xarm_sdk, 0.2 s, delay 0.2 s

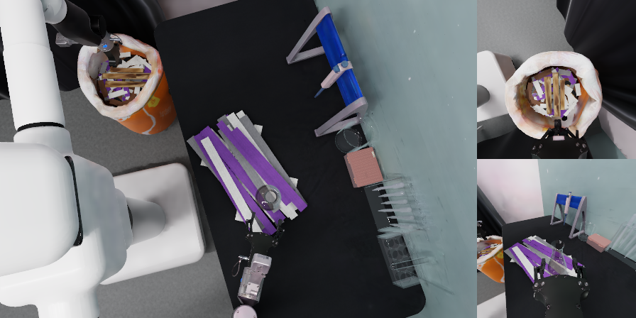R 419 -101 172, 47 84 -25, 87 -49 0, 69. L 46 608 -83, -1 1 -100, 27 96 0, 0. Camera 347 -67 1154, 4 16 -99, 97 -24 0
right.set_servo_cartesian([419.0, -101.2, 172.5, -179.3, -75.3, 60.0])
right.set_gripper_position(843)
left.set_servo_cartesian([46.3, 608.0, -83.1, 179.7, -0.4, 164.4])
left.set_gripper_position(0)

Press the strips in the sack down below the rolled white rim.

right.set_servo_cartesian([412.3, -112.5, 176.2, -179.5, -75.3, 60.5])
right.set_gripper_position(848)
left.set_servo_cartesian([49.0, 607.9, -56.7, 179.8, 0.0, 164.5])
